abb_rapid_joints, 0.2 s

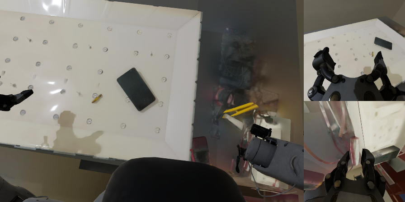R joints -116 60 82 -131 80 33 4, 248 -382 20, 0 -26 -97, -31 -92 25, 36. L joints 92 -55 -154 -121 0 -29 -80, 352 454 334, 89 -35 -27, -36 -93 2, 121. Camera 191 23 879, 27 4 -96, 15 -99 0
T_ROB_R: MoveAbsJ [-116.3,60.3,81.6,-131.2,80.0,33.1,4.2], vmax, fine, tool0;
T_ROB_R: g_MoveTo 35.5;
T_ROB_L: MoveAbsJ [91.8,-54.7,-154.3,-120.6,0.4,-29.2,-80.3], vmax, fine, tool0;
T_ROB_L: g_MoveTo 120.6;

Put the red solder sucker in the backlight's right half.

T_ROB_R: g_MoveTo 30.6;
